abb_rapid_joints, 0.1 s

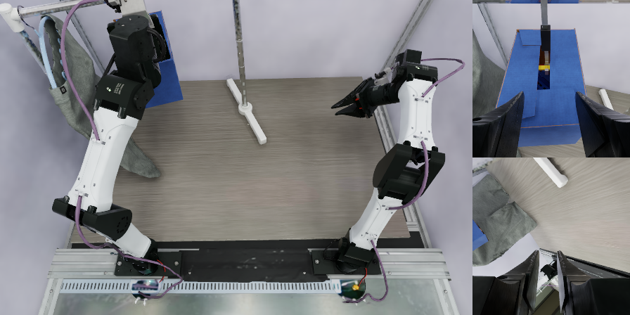R joints -16 112 116 -79 -43 31, 400 -287 257, 39 59 -70, -50 -51 -71, 20. L joints -21 91 119 -35 -37 -5, 425 247 490, 96 27 -10, 28 -96 1, 57. Camera -175 17 950, 51 1 -86, -1 -100 -2
T_ROB_R: MoveAbsJ [-16.1,111.6,116.4,-78.6,-42.9,31.4], vmax, fine, tool0;
T_ROB_R: g_MoveTo 20.3;
T_ROB_L: MoveAbsJ [-20.8,90.7,119.4,-35.3,-37.1,-4.7], vmax, fine, tool0;
T_ROB_L: g_MoveTo 56.6;

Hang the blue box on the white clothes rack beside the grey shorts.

T_ROB_L: MoveAbsJ [-22.1,87.6,116.8,-38.0,-39.0,-4.8], vmax, fine, tool0;
T_ROB_L: g_MoveTo 56.9;
